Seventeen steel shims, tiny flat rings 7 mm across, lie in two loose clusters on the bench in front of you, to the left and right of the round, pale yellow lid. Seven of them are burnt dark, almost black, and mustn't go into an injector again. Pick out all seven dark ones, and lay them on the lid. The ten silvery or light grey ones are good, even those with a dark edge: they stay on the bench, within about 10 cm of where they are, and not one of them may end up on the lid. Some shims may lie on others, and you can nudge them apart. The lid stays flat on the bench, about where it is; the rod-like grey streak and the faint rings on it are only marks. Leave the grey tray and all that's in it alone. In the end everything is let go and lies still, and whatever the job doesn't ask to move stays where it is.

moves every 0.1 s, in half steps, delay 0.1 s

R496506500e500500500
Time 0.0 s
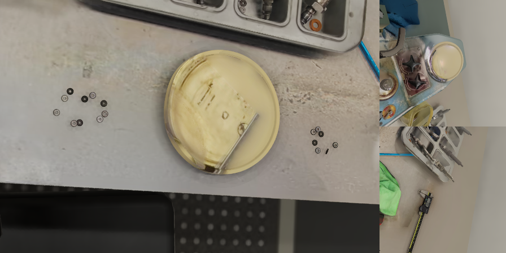C568 R667635282471560574593500537107e637614172 L450600279532557576592499461107e463616185

R484520501494500500500e498502500
R466542501486498499500e496502502
R446556502482498499500e494504502
R432568501480496500500e490504501
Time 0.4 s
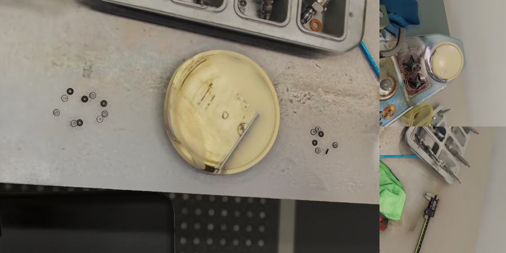C568 R663641282472565570593502536107e637614173 L450600279532557576592499461107e463616185

R419572496478496498500e488504499
R409572489476496496500e486504499
R400566484477494494500e484504497
R398560478479494494500e482502495
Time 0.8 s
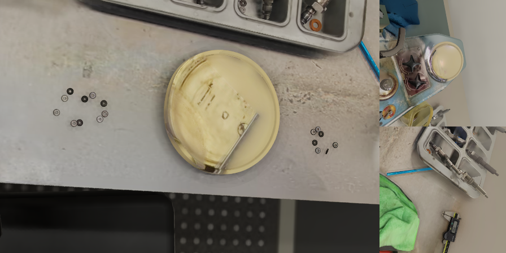C568 R646657281475579556593504537107e634615173 L450600279532557576592499461107e463616185

R399550472481496493500e482502495
R403536470483496493500e481502493
R409524467486496495500e481502493
R415514467490498495500e481500493
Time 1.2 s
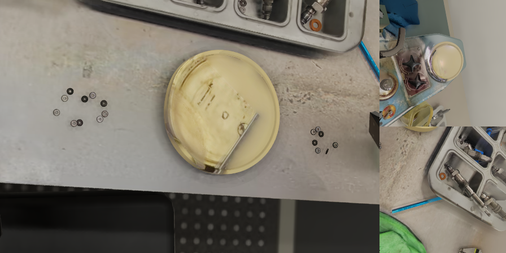C568 R629666274480587545593502537107e631616172 L450600279532557576592499461107e463616185

R427506468492500495500e481498491
R435500469494500496500e485498493
R450498476496500498500e487498493
R462496479e492498495
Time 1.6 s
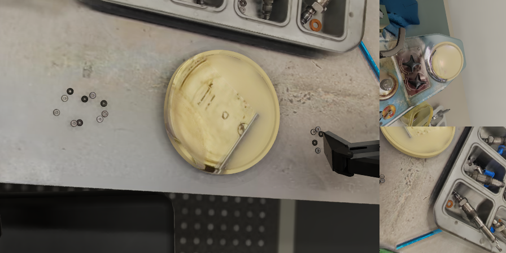C568 R618666269484590541593499536107e628616171 L450600279532557576592499461107e463616185

R477496488498500500500e494500496
R489498493e496502500
R494500500
hold
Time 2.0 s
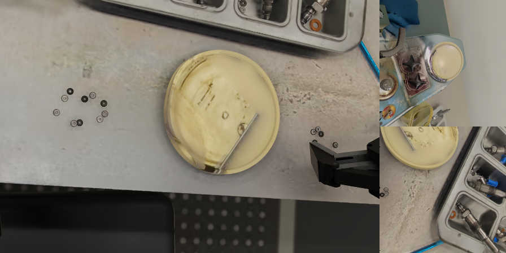C568 R615666267485590541593499536107e627615170 L450600279532557576592499461107e463616185

hold
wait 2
R496504498500502500460
R494506496500504500460
R494508494500504500460
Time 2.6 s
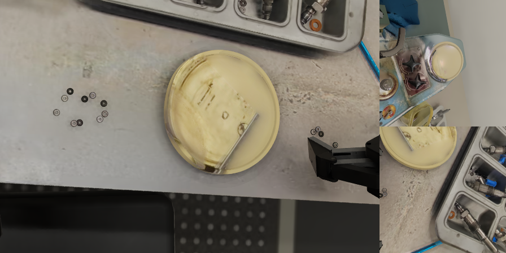C568 R615666267485590541594500535089e626615170 L450600279532557576592499461107e463616185

R495510492498504500460
R495510492498504500470
R498508494500504500482
R498508494500502500494
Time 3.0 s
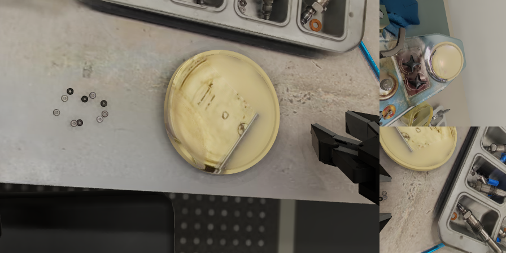C568 R613668267486590542595500533037e622615169 L450600279532557576592499461107e463616185

R499508492498504500500
R500508494
R498508494
R498508494500504498500
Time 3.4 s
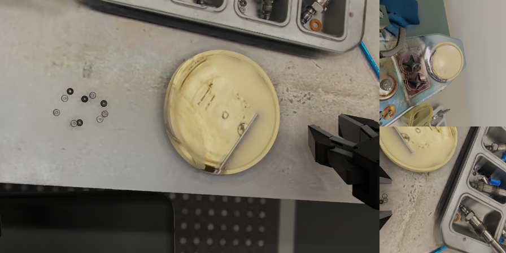C568 R613669266486590542595500531036e619614167 L450600279532557576592499461107e463616185

R498508494
R495508492498504500500e500496494
R497508492e504496496
R500502496
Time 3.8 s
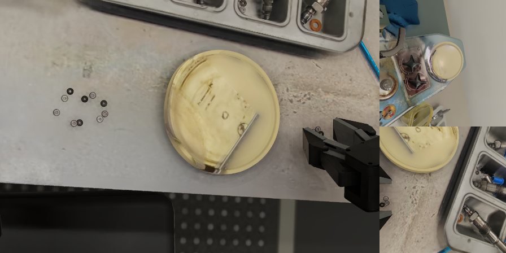C568 R612671265488590542596500528036e618614167 L450600279532557576592499461107e463616185

hold
hold
hold
R502504500500500500475
R502508500500500500475
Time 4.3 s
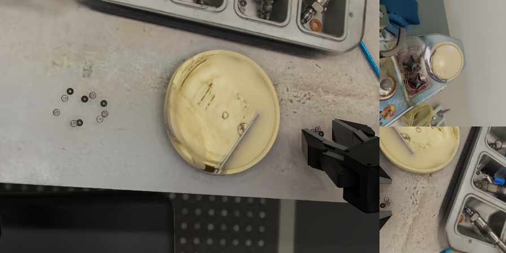C568 R611671265487590542596500529028e618613166 L450600279532557576592499461107e463616185

R504510500500500500483
R502510500500502500495
R504508500
R502508500e518500501
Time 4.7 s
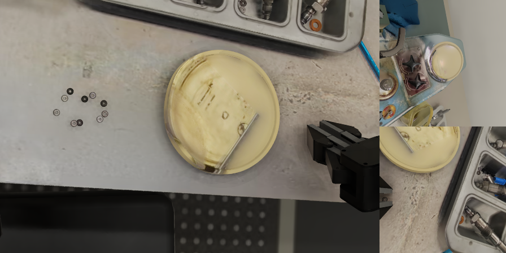C568 R611672265487590542596500528011e618613166 L450600279532557576592499461107e463616185

R504508500e522500500
R508504499
R506504500
R504506498
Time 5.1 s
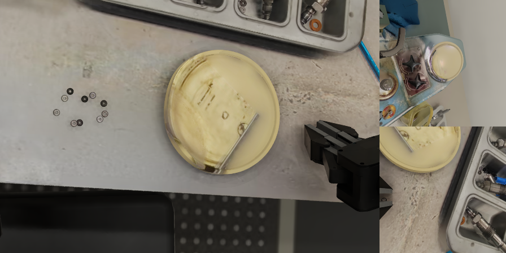C568 R611673265487590542596500528011e619613166 L450600279532557576592499461107e463616185

R504506498
R500500500
hold
hold
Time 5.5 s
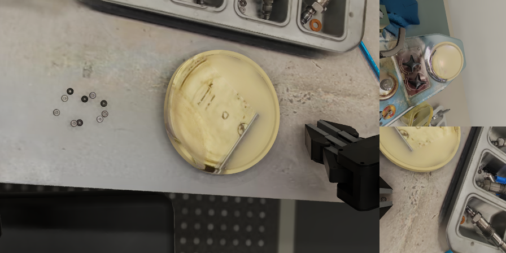C568 R612673265488590542596500528011e619613166 L450600279532557576592499461107e463616185

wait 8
R502502500
R502502500502500500495
R502502500502500500495
R502502496e508498497
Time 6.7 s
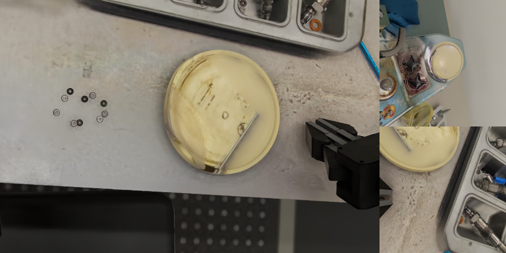C568 R612673266488589543596500528003e619613166 L450600279532557576592499461107e463616185

Re508498499
hold
hold
R502492500
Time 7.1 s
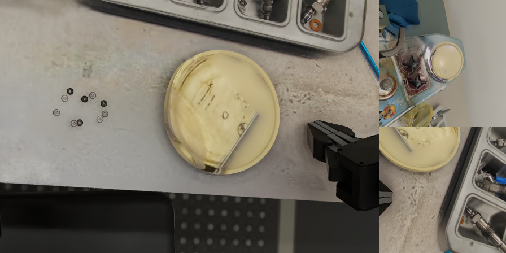C568 R611673266488590543596500528002e621613166 L450600279532557576592499461107e463616185

R502484500
R482458505500482500500
R461434513502466500500
R471452518506476500500
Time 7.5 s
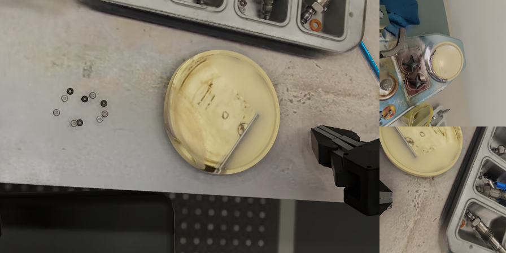C568 R610669264485591539594501534002e626614168 L450600279532557576592499461107e463616185

R485480513506490502500
R494496504
R498498502
R498496502
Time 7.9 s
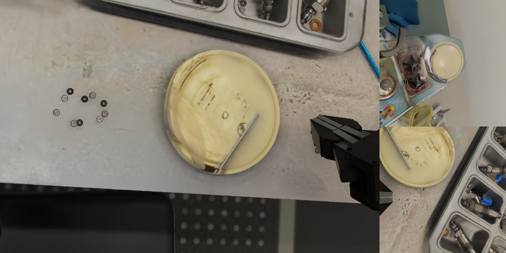C568 R608665266482590540591500541002e633615172 L450600279532557576592499461107e463616185

hold
hold
hold
hold
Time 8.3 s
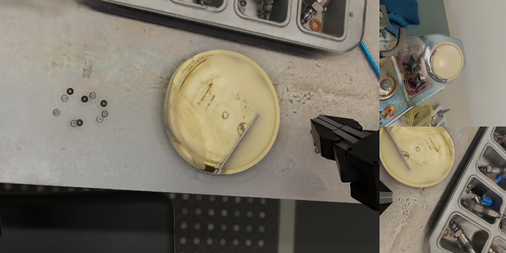C568 R607664266482590540591500541002e633615172 L450600279532557576592499461107e463616185

hold
R504506500500502500534
R506510500500502500534
R510514495498504498523
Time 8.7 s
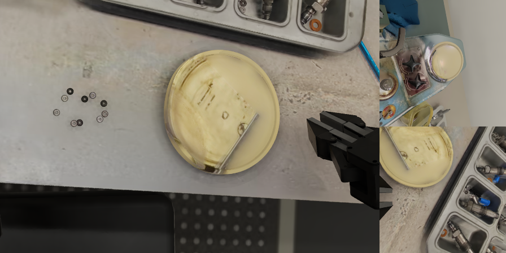C568 R608665267482589541591500541029e632615172 L450600279532557576592499461107e463616185

R510514495498504498506
R508512495
R510512495e477494486
R510510495e475496486
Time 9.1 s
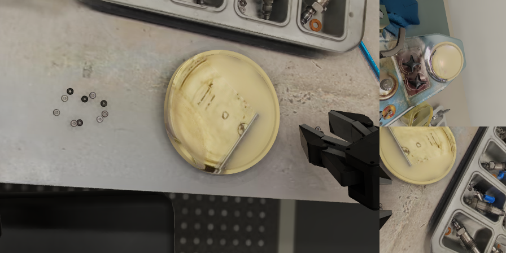C568 R609667266483589541592499540035e630614170 L450600279532557576592499461107e463616185

R504512494498504502500
R506510496
R508510495
R508508495
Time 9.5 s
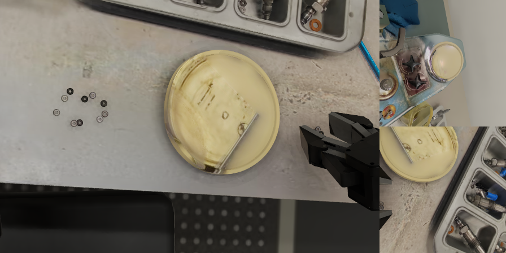C568 R610668266483589541592500539035e627614168 L450600279532557576592499461107e463616185

R508510495498504498500
R506510496
R506508498
R506508498
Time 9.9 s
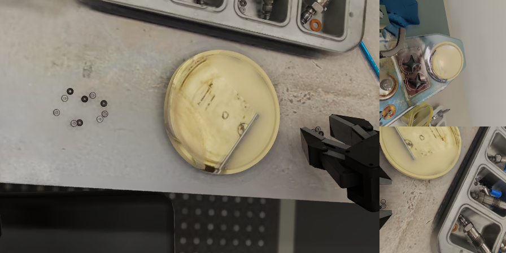C568 R611669266484590541593500538035e626614168 L450600279532557576592499461107e463616185

R508510495
R506510496500502500500
R506506496
R504504496
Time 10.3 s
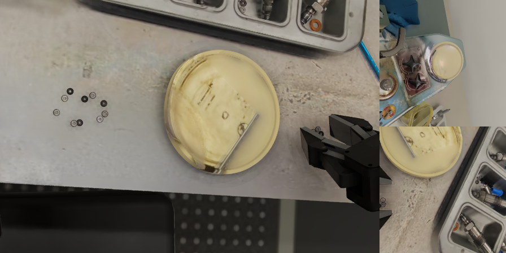C568 R611671265484589542593499538035e625613167 L450600279532557576592499461107e463616185

R502502498
hold
hold
R504504498498502500476
R506506498500502500475
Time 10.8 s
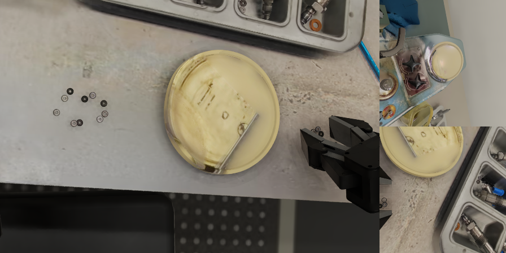C568 R612671265484590541593500537028e624613166 L450600279532557576592499461107e463616185

R506506500500500500483
R504506496
R502506498
R502506500
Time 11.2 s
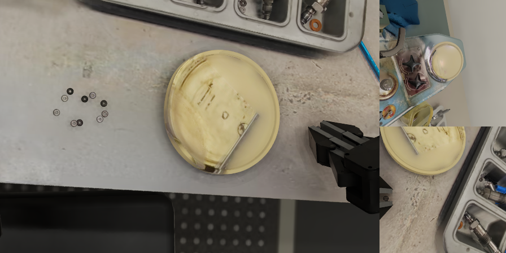C568 R612672265484590541593500537011e624612166 L450600279532557576592499461107e463616185

R502506498e514496499
R500506498e516496499
R504506500
R502504500
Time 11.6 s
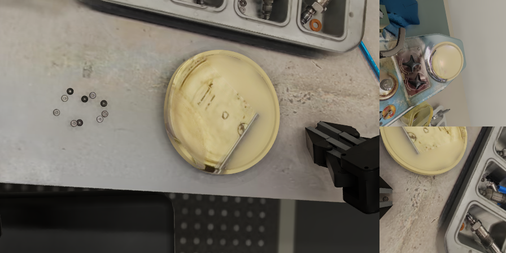C568 R612673265484590541593500537011e626612166 L450600279532557576592499461107e463616185

hold
hold
hold
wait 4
R502502498500500500494
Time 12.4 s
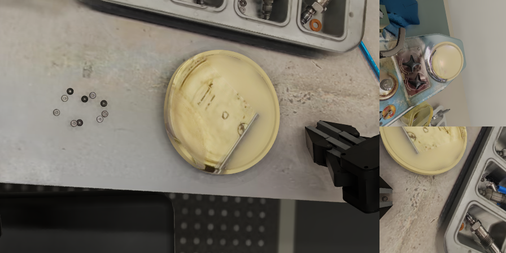C568 R612673265484590541593500537011e626612166 L450600279532557576592499461107e463616185

R502502498500500500494
R504502498
hold
hold
